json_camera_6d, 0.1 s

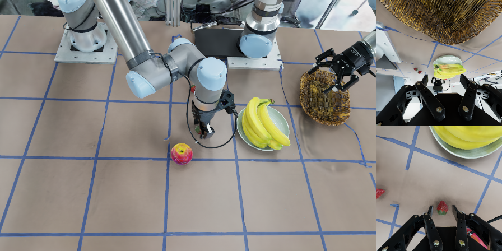R 43 13 891, -6 50 87, 36 82 -44, 58. L 447 -149 854, -70 55 45, 36 82 -44, 87. Camera 802, 6 -49 -87
{"right": {"position": [0.043, 0.013, 0.891], "rotation": [0.933, -0.282, 0.225, 0.356, 0.822, -0.445], "gripper": 0.058}, "left": {"position": [0.447, -0.149, 0.854], "rotation": [0.614, 0.145, 0.776, 0.358, 0.825, -0.437], "gripper": 0.087}}

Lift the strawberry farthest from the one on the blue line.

{"right": {"position": [0.042, 0.016, 0.894], "rotation": [0.933, -0.282, 0.225, 0.356, 0.822, -0.444], "gripper": 0.058}, "left": {"position": [0.447, -0.149, 0.854], "rotation": [0.613, 0.145, 0.776, 0.359, 0.825, -0.437], "gripper": 0.087}}
